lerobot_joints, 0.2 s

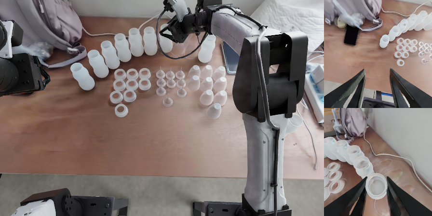R joints 11 141 118 -22 -40 -33, 586 -3 103, 41 74 -54, 88 -47 1, 40. L joints 12 67 70 -63 0 0, 272 289 229, 49 11 -86, 21 -98 0, 52. Camera 50 -10 564, 43 2 -90, 4 -100 -1
{"right_j1.pos": 11.1, "right_j2.pos": 141.3, "right_j3.pos": 118.2, "right_j4.pos": -21.8, "right_j5.pos": -40.3, "right_j6.pos": -33.3, "right_grip.pos": 41, "left_j1.pos": 11.9, "left_j2.pos": 67.0, "left_j3.pos": 70.5, "left_j4.pos": -63.4, "left_j5.pos": -0.1, "left_j6.pos": 0.0, "left_grip.pos": 53}

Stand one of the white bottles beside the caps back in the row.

{"right_j1.pos": 11.3, "right_j2.pos": 141.8, "right_j3.pos": 118.7, "right_j4.pos": -22.6, "right_j5.pos": -40.5, "right_j6.pos": -33.2, "right_grip.pos": 19, "left_j1.pos": 11.9, "left_j2.pos": 67.0, "left_j3.pos": 70.5, "left_j4.pos": -63.4, "left_j5.pos": -0.1, "left_j6.pos": 0.0, "left_grip.pos": 54}
